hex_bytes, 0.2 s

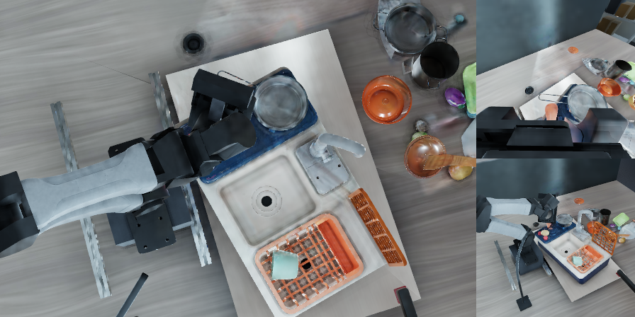R -23 1371 276, 28 63 72, 94 -2 -35, 48. Camera 1525, 0 99 14, 100 0 0

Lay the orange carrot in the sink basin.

82080B8877E18068005B1
